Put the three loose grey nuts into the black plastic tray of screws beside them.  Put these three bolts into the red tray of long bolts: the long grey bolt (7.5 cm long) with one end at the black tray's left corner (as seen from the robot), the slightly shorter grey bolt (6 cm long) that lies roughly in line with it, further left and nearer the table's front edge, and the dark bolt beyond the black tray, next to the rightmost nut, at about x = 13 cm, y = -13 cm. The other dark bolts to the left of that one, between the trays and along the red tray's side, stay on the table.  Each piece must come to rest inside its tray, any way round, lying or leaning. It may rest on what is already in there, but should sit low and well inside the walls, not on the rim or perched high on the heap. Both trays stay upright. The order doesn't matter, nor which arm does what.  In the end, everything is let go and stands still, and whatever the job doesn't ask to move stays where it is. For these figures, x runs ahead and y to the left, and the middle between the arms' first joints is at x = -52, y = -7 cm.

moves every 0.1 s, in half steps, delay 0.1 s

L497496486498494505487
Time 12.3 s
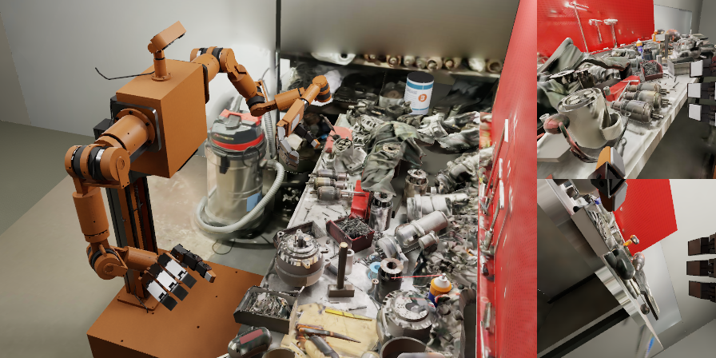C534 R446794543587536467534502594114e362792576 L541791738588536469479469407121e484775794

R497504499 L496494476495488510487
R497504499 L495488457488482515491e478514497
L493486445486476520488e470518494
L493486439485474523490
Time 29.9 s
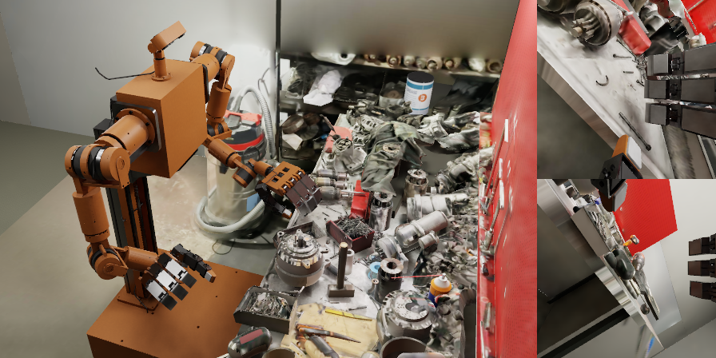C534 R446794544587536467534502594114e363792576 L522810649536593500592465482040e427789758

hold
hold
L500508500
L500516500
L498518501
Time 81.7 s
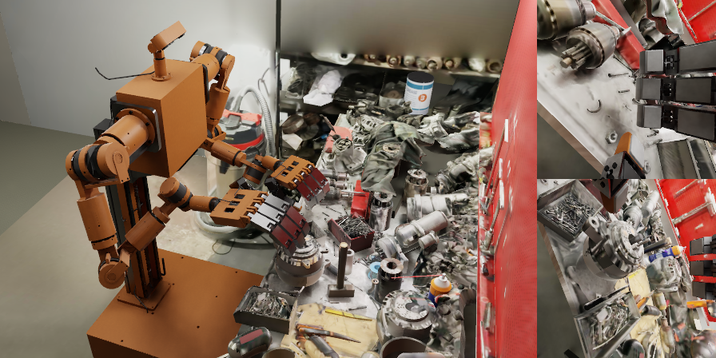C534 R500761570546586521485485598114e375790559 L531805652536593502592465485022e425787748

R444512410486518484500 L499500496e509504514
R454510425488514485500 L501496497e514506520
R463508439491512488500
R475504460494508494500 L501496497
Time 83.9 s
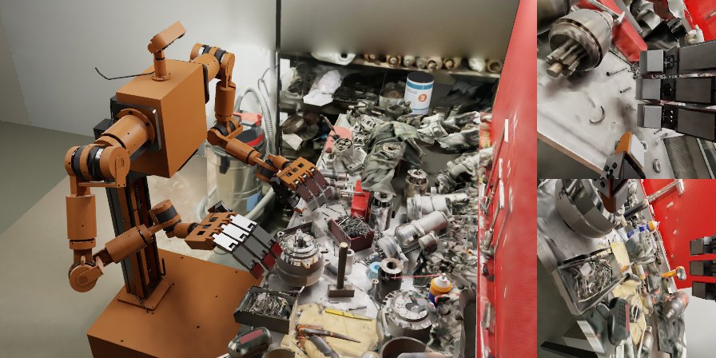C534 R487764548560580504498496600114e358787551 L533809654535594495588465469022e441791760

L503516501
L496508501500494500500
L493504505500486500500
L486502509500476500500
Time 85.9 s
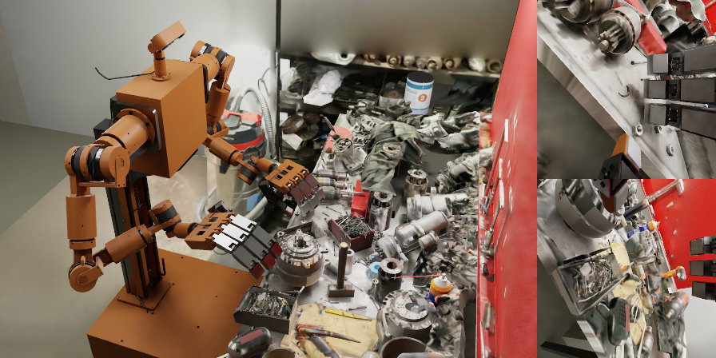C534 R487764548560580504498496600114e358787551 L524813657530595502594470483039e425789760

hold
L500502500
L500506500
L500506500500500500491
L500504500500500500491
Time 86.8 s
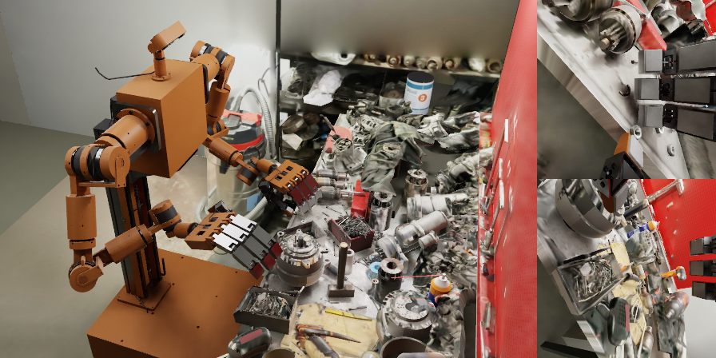C534 R487764548560580504498496600114e358787551 L524814657531595501594470483017e425789760

L500504500
hold
L500488500
L501472502
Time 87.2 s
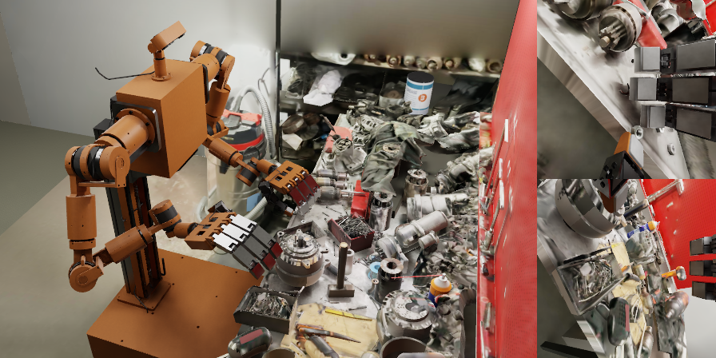C534 R487764548560580504498496600114e358787551 L524814657530595501594470483014e425789760

L501466502
L500468500
L500484500
hold
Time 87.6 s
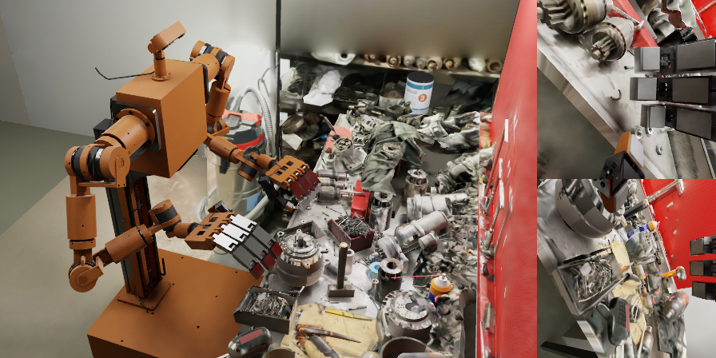C534 R487764548560580504498496600114e358787551 L524808657531595501594470483014e425789762

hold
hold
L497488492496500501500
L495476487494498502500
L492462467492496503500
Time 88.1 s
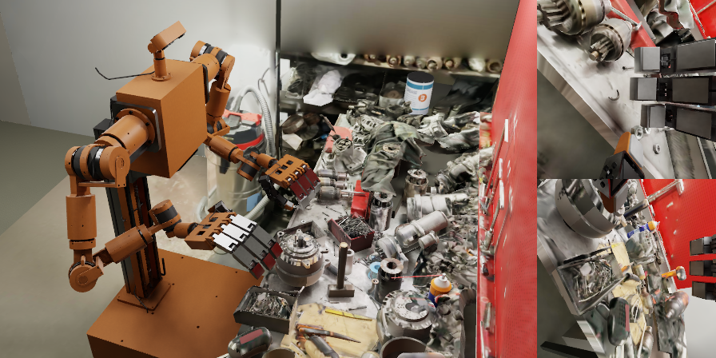C534 R487764548560580504498496600114e358787551 L524807656530595500594470483014e425789761

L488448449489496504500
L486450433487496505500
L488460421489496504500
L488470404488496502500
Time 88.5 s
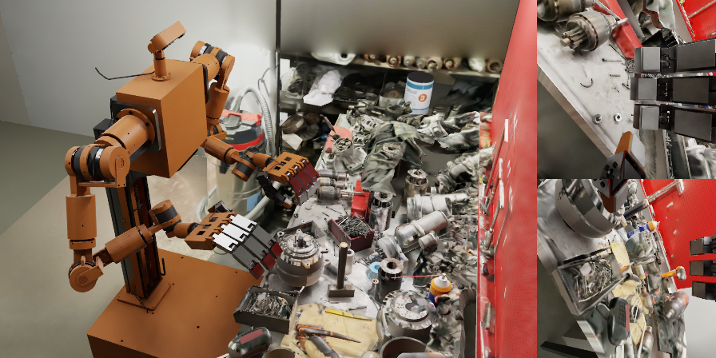C534 R487764548560580504498496600114e358787551 L521796645528596493595472489013e422786750

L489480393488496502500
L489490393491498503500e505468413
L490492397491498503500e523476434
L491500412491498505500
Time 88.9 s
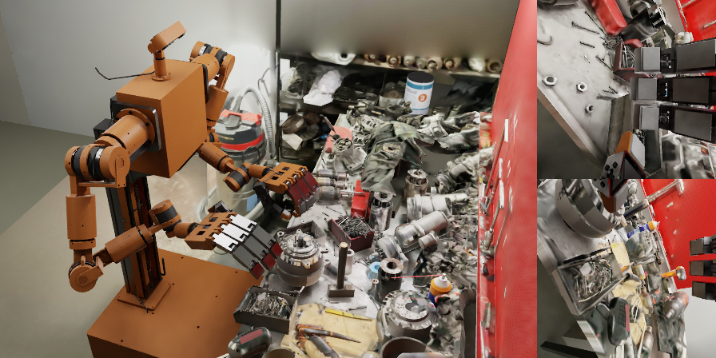C534 R487764548560580504498496600114e358787551 L519794623527596488596472493013e421780732

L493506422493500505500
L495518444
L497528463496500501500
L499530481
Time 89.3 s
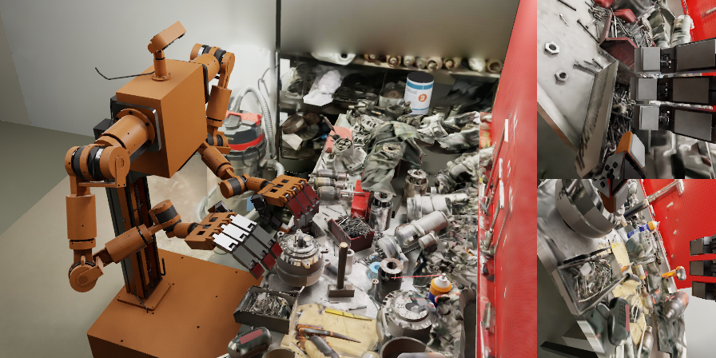C534 R487764548560580504498496600114e358787551 L518797609526596485596473495013e429779725

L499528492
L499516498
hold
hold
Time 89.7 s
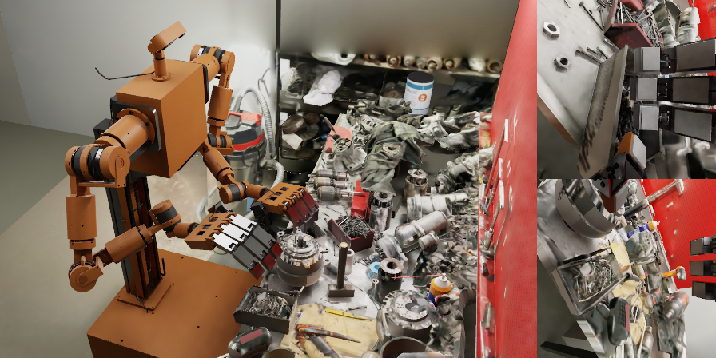C534 R487764548560580504498496600114e358787551 L517802607525596484596474495013e432779724

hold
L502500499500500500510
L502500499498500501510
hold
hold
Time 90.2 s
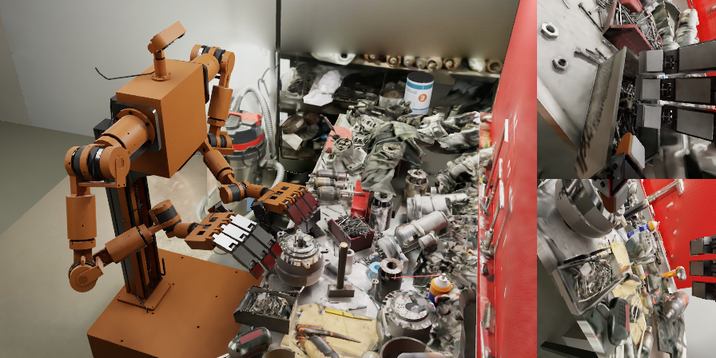C534 R487764548560580504498496600114e358787551 L518801607525595484596473495022e432779724

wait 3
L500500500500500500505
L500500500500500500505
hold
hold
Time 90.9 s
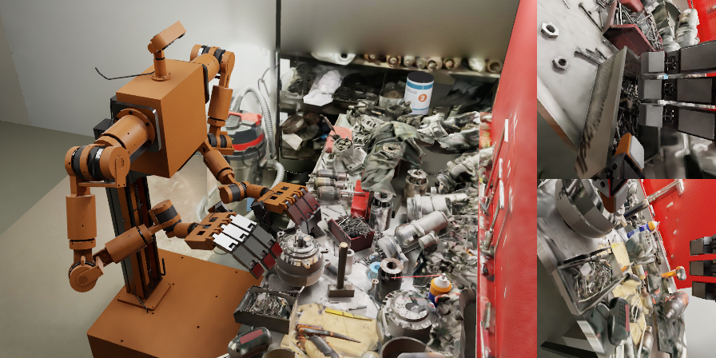C534 R487764548560580504498496600114e358787551 L518801607525595484596474495027e432779725

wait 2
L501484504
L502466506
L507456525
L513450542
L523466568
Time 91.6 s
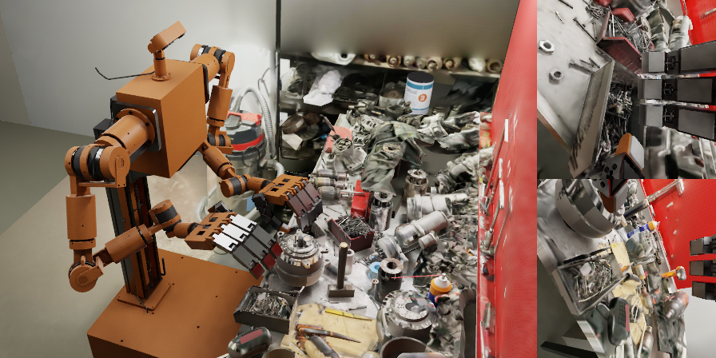C534 R487764548560580504498496600114e358787551 L519793610525595483596474495027e430780728

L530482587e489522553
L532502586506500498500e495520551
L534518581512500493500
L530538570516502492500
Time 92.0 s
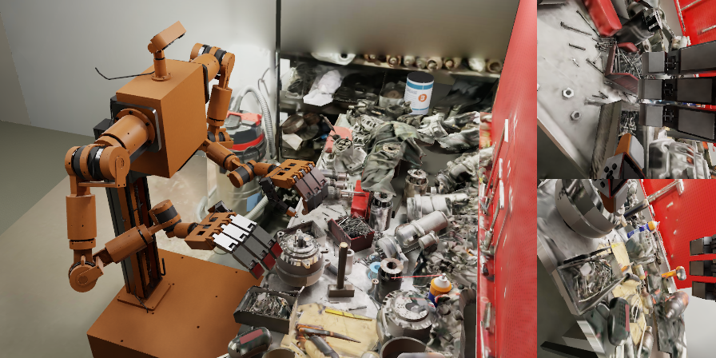C534 R487764548560580504498496600114e358787551 L525790627526595484596473494027e430785738

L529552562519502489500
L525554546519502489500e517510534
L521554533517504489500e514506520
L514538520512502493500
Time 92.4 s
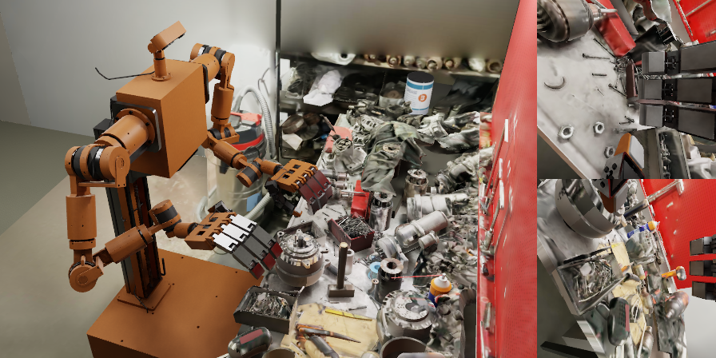C534 R487764548560580504498496600114e358787551 L531801639532595497594468489027e435788749

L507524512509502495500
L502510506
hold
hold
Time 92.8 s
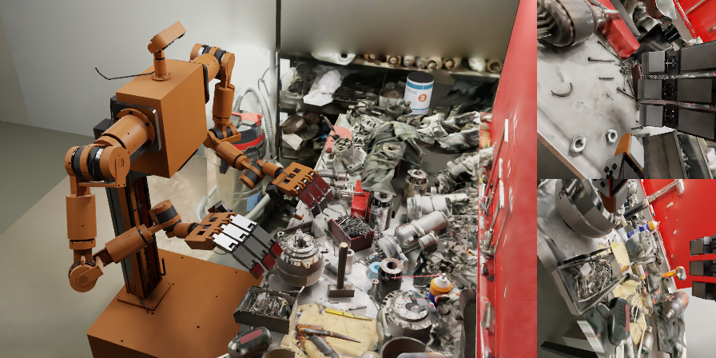C534 R487764548560580504498496600114e358787551 L532805641535594501593465486027e436789751

hold
L491506516501500502500
L479512531499502504500
L473516542500502506508
L470516547502502506508
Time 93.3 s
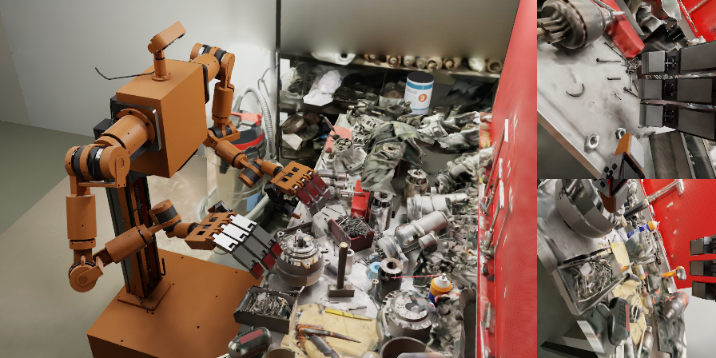C534 R487764548560580504498496600114e358787551 L530806645534594501593467485031e435789756

L471518544501504504505
L474522539501504504506
L483522523e478498510
L493526511e479498490
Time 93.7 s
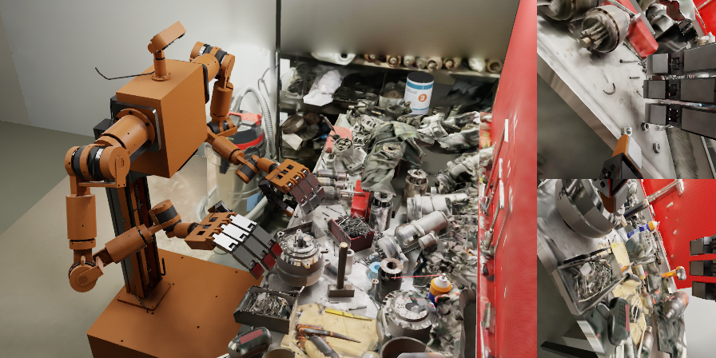C534 R487764548560580504498496600114e358787551 L524810654531595501594470483039e431790764

L499514503
L500504500
hold
hold
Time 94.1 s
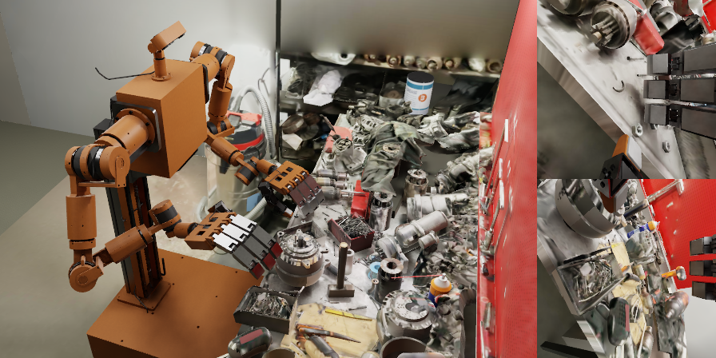C534 R487764548560580504498496600114e358787551 L523813655530595501594470482039e429789764

hold
L500504500
L500510500
L500508500500500500491
L499504498500500500491
L500502500500500500494
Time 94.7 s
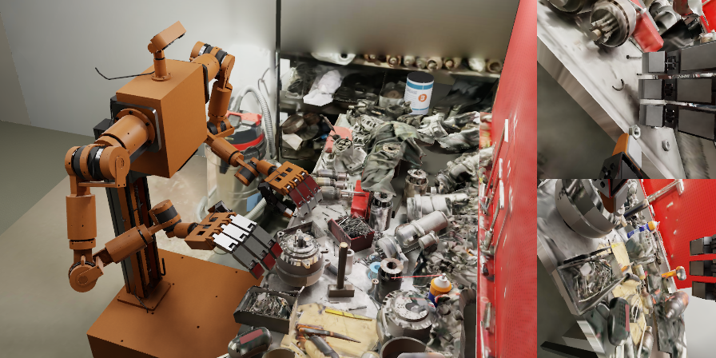C534 R487764548560580504498496600114e358787551 L523814654531595500594470482029e429789763

L501504502500500500492
L501506502500498500494
L502506499500498500493
L503504501
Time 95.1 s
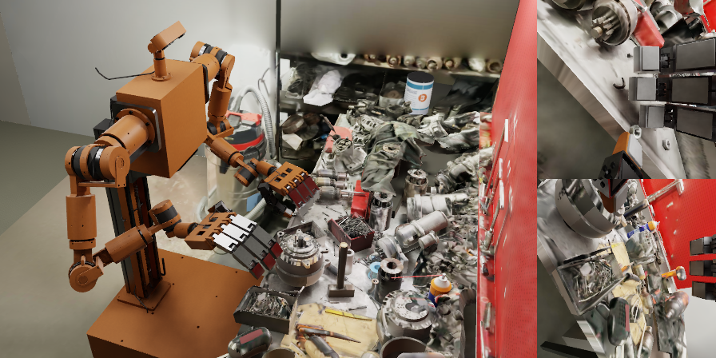C534 R487764548560580504498496600114e358787551 L523814654530595500594470482013e429789763

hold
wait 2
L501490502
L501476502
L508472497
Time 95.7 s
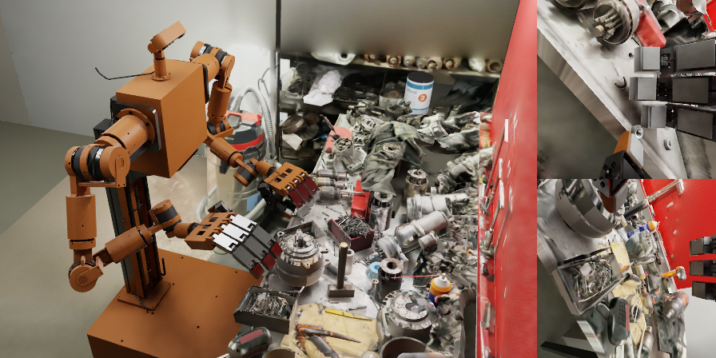C534 R487764548560580504498496600114e358787551 L523814654530595500594471483013e429789763

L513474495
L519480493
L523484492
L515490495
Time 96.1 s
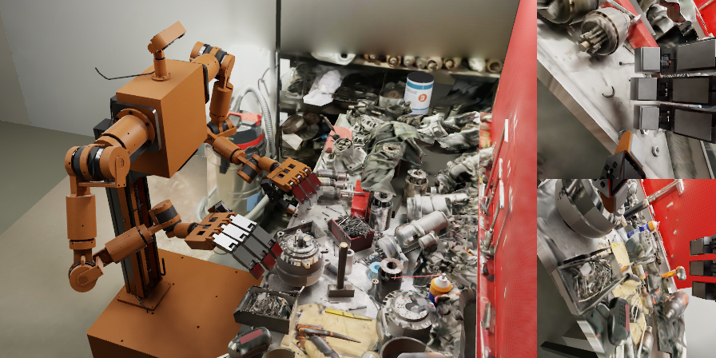C534 R487764548560580504498496600114e358787551 L526809653530595501594471483013e431790763

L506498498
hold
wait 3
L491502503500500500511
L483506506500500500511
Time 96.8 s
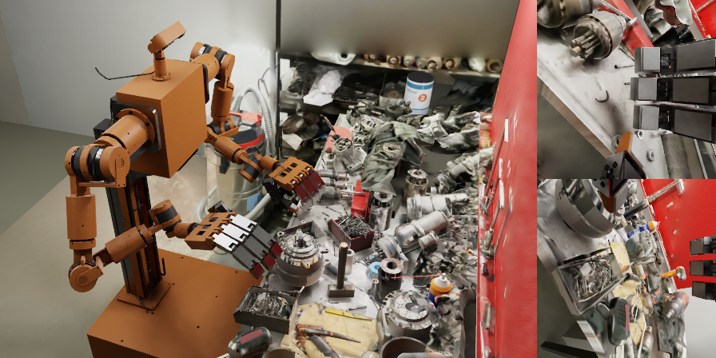C534 R487764548560580504498496600114e358787551 L527807653530595501594470483018e433790763

L481508507500500500511
L481508505500500500512
L484510504500500500507
L489514504500500500507
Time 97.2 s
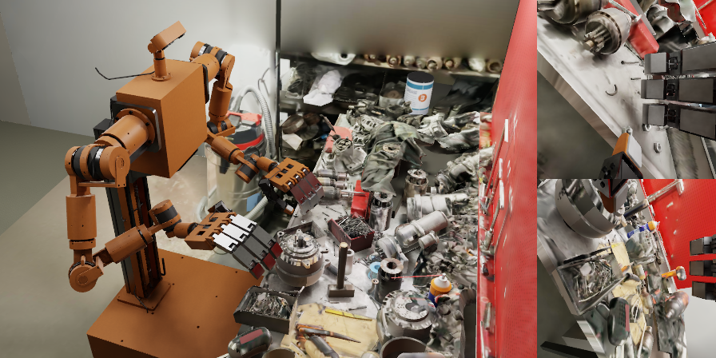C534 R487764548560580504498496600114e358787551 L524810654530595501594470483037e429789764

L492516503
L496520501
L500512500
hold
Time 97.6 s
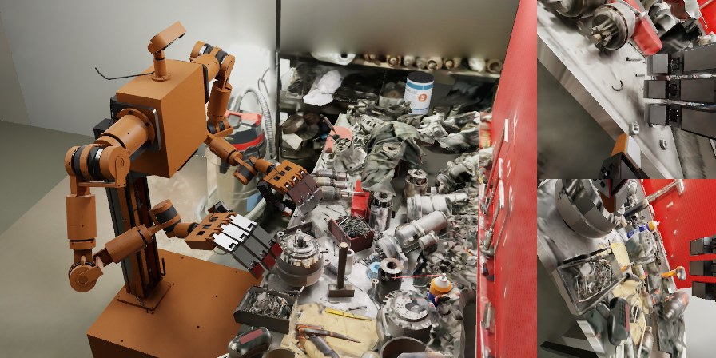C534 R487764548560580504498496600114e358787551 L522813655531595501594470483039e428789763

hold
hold
L501504502
L501506504
L501504502500500500493
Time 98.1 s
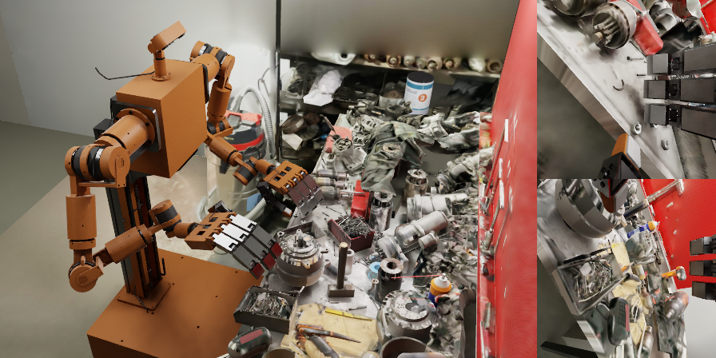C534 R487764548560580504498496600114e358787551 L523813655531595501594470483039e428789763

L500502500500500500493
hold
hold
hold
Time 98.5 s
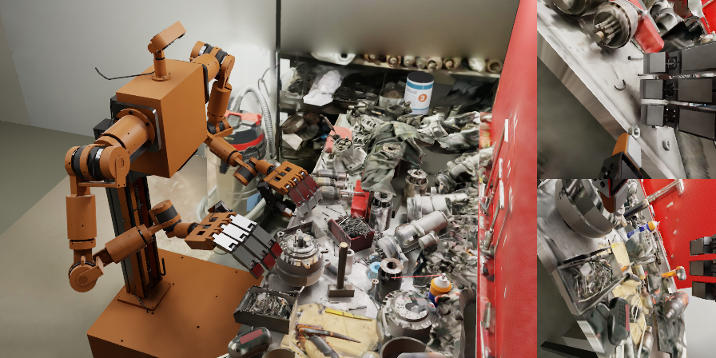C534 R487764548560580504498496600114e358787551 L523813655531595501594470483031e428789763

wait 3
L500502500
L500504500
hold
L500504500
hold
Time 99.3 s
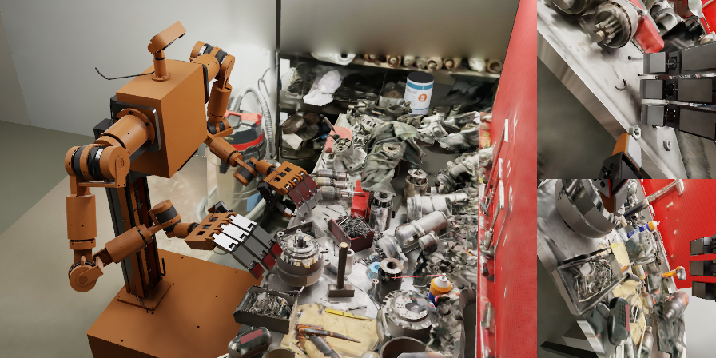C534 R487764548560580504498496600114e358787551 L523814655531595501594469483031e428789763

hold
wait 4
L497498499500500500493
L497498497500500500493
L499500498500500500496
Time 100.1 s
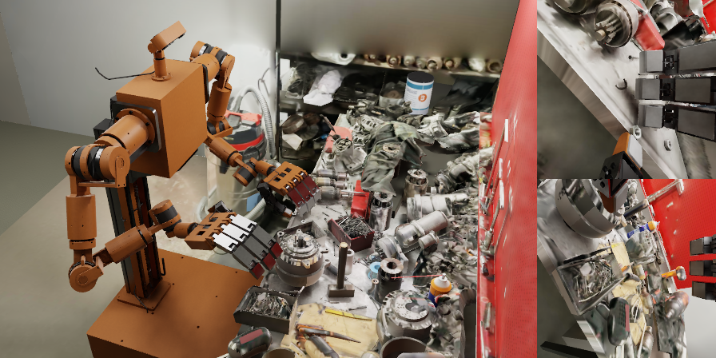C534 R487764548560580504498496600114e358787551 L523814655531595501594470483023e427789763

L500500500500500500495
L500500500500500500496
hold
hold
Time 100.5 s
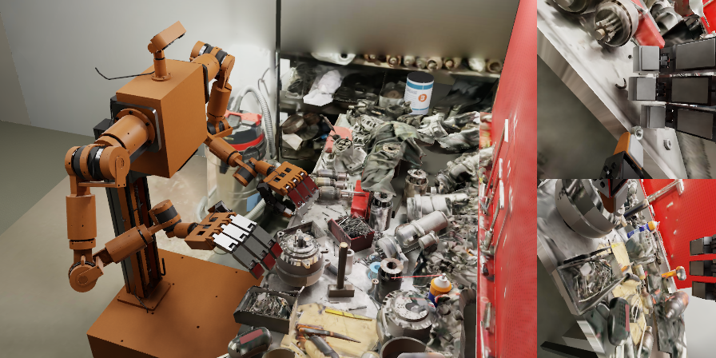C534 R487764548560580504498496600114e358787551 L522814655531595501594470483012e427789763

hold
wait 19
L500492500
L500484500
L500490500
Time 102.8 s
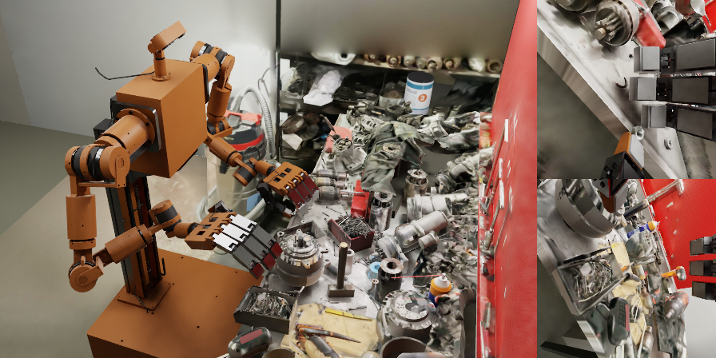C534 R487764548560580504498496600114e358787551 L522814654530595501594470483013e427789763

hold
hold
hold
L502482495
L505464490498500501500
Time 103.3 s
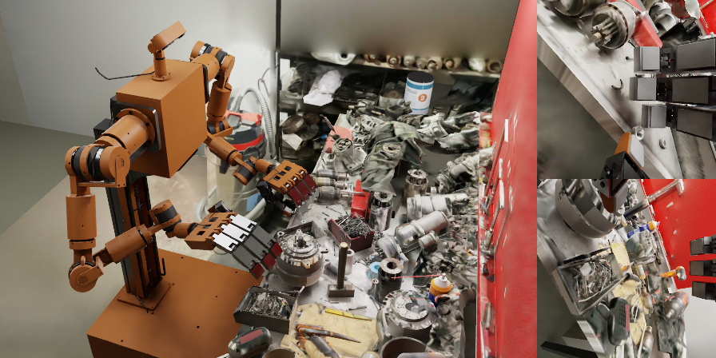C534 R487764548560580504498496600114e358787551 L522812654530595501594471483013e427789763

L508446480492498503500
L511434471489496504500
L507444461490496502500
L502456452490496502500
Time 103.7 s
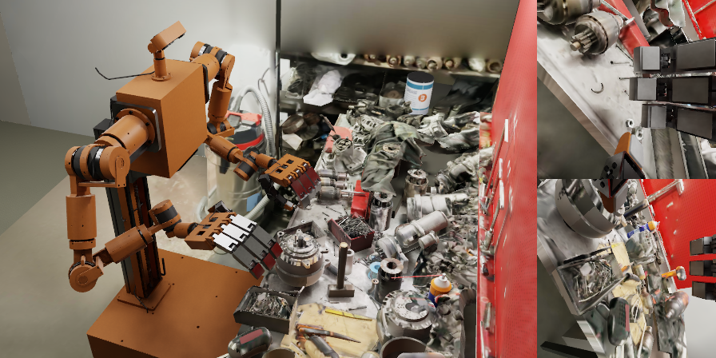C534 R487764548560580504498496600114e358787551 L523801649528596496595471486013e428789759

L495466434491496503500
L491474418491496503500
L486482403491498503500
L483488395491498503500
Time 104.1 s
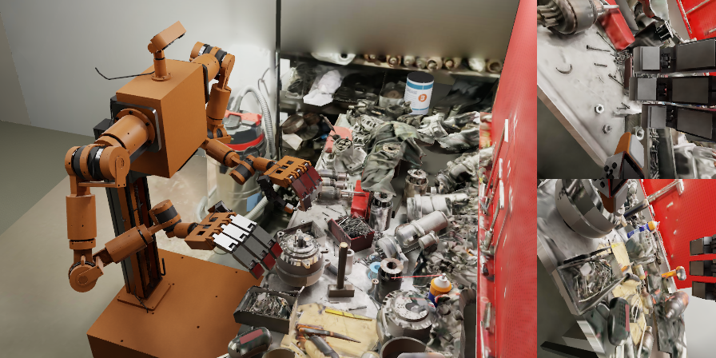C534 R487764548560580504498496600114e358787551 L522795634527596491596472491013e426786744

L483492402491498503500
L485496412492498503500
L489506429494498502500
L490510442494498502500
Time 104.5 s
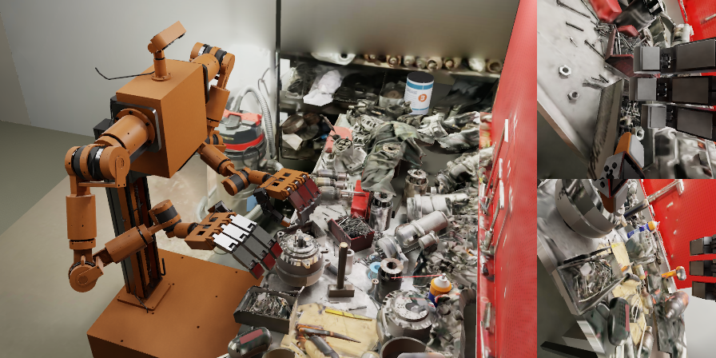C534 R487764548560580504498496600114e358787551 L519794615526596487596473494013e425779727

L491518458
L494528472495500504500
L500528487
L501526497
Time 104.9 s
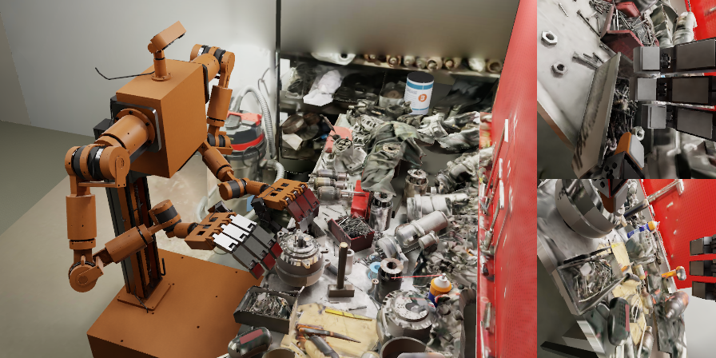C534 R487764548560580504498496600114e358787551 L518799607525596484596474496013e431779725

L500514500
hold
hold
hold
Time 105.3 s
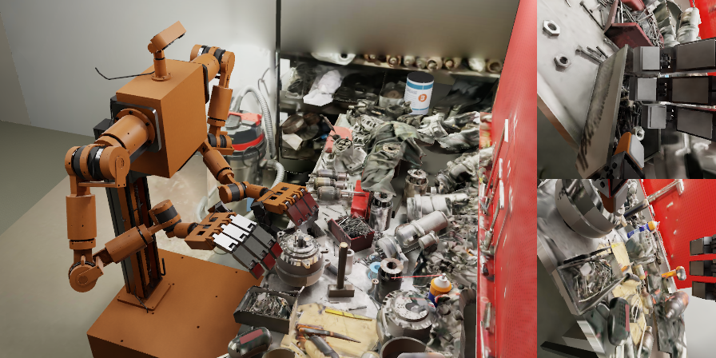C534 R487764548560580504498496600114e358787551 L517801606524596484597474495013e432778724

L500500500500500500511
L500500500500500500511
hold
hold
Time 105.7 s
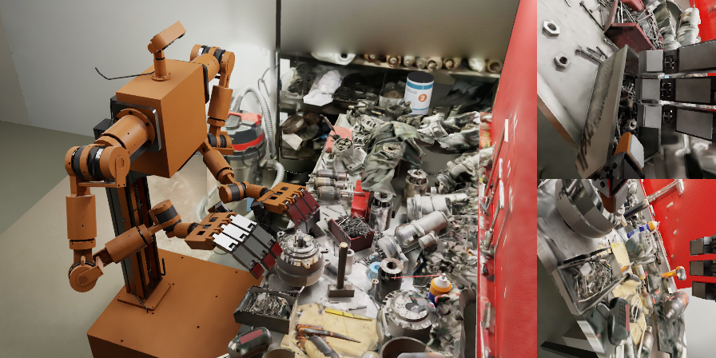C534 R487764548560580504498496600114e358787551 L517801606525596484597474495022e432778724

hold
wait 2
L500500500500500500505
L500500500500500500505
hold
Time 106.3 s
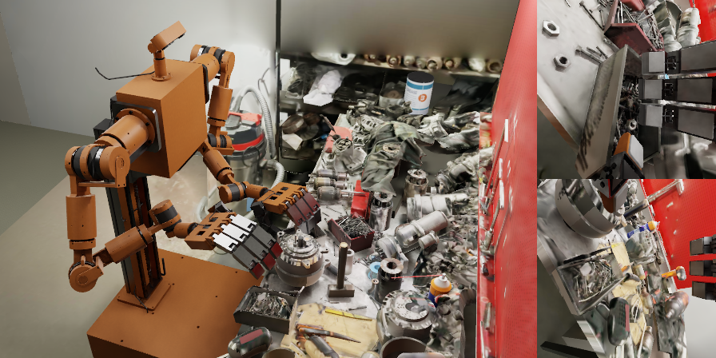C534 R487764548560580504498496600114e358787551 L517801606525596484597474495026e432778724

hold
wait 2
L501482502
L501464504
L509454524
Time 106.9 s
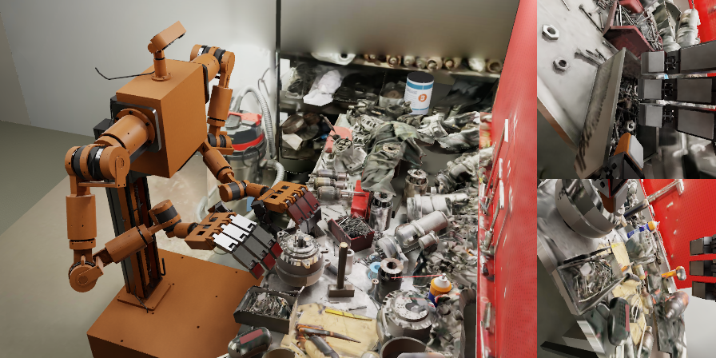C534 R487764548560580504498496600114e358787551 L518799607525596484597474496026e431779725

L516452543
L523468568
L529482585e489522551
L532502586505500496500e495520551
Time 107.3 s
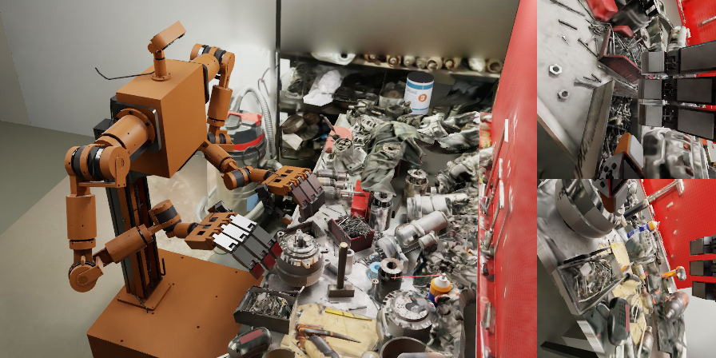C534 R487764548560580504498496600114e358787551 L522789618524595482597475495026e430783733

L532518582512500491500
L530536570514502493500
L529552562518504491500
L525554546519504489500e519510534
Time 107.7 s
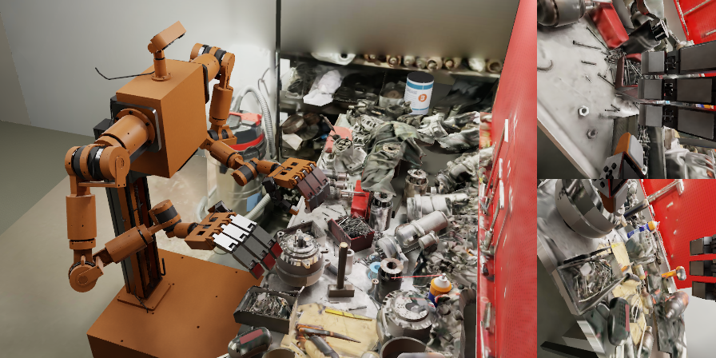C534 R487764548560580504498496600114e358787551 L528795634528595490595471492026e432787745

L521554533519502489500e510504516
L511538519514502491500
L506524511508502497500
L504510505
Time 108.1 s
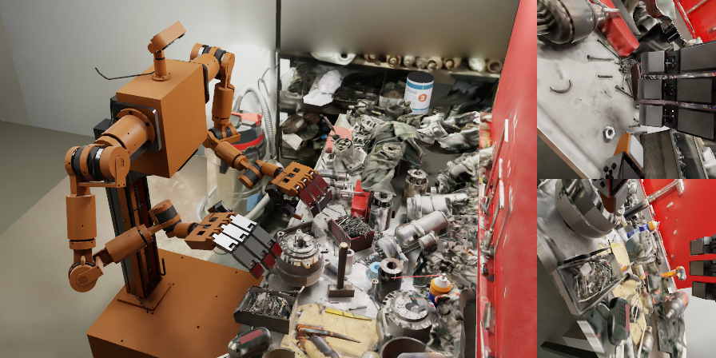C534 R487764548560580504498496600114e358787551 L532805640534594500593466487026e436789750

hold
hold
hold
L503504501500508500500
L505508502500514500500
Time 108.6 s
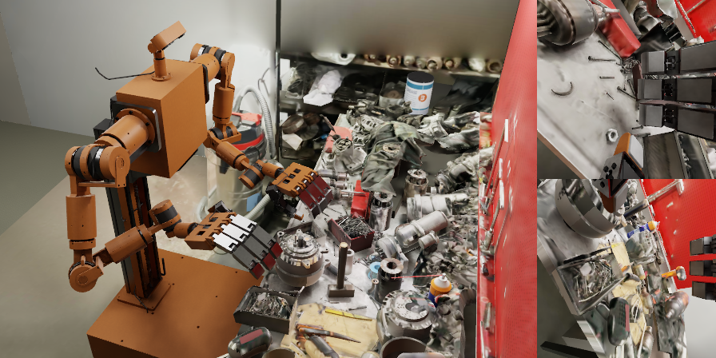C534 R487764548560580504498496600114e358787551 L532805641534594501593466485026e438789752

L512510504501522497500
L515514505501530497500
L515514507501526497500
L513514506499520498500e546494511
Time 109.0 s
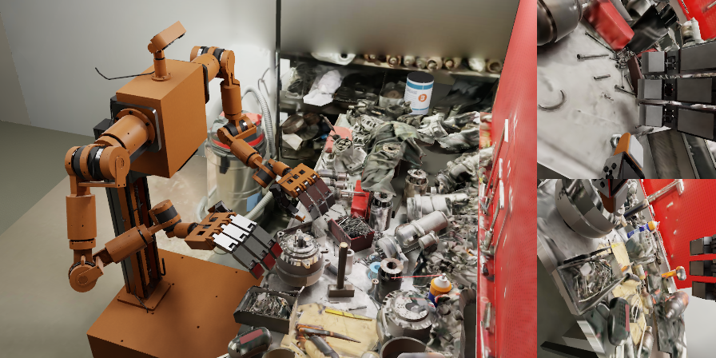C534 R487764548560580504498496600114e358787551 L534808641534594495589466469026e453789761

L505516502499512498500e514498493
L503518501
L495510504500494500500
L488502509500486500500
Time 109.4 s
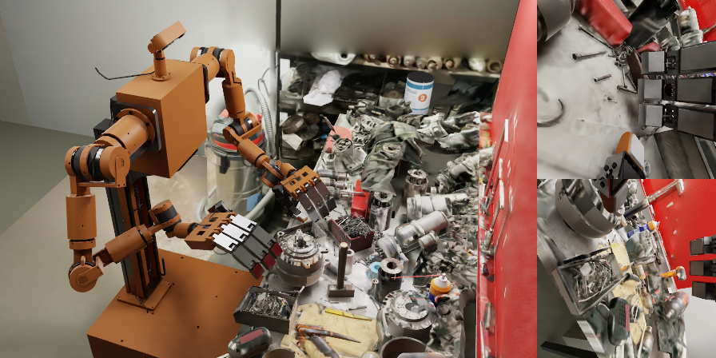C534 R487764548560580504498496600114e358787551 L535811642535593492586464463026e456789761

L480504514501478502500
L475504518501472502500
L469504520499470503500
L470504522499468503500
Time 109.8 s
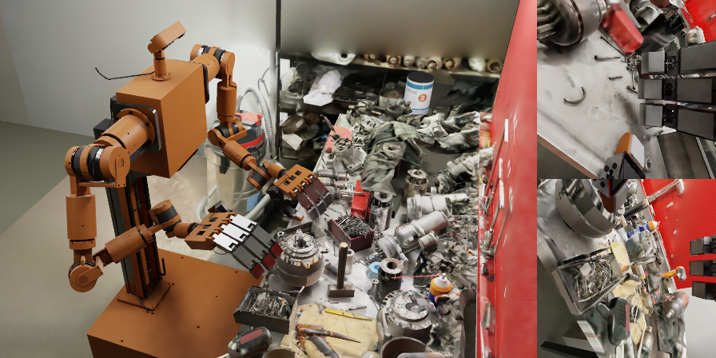C534 R487764548560580504498496600114e358787551 L531811645537593499591464479026e440790757

L470504517499472503500
L474504516499476503500
L481502511499482503500
L487502505499490503500
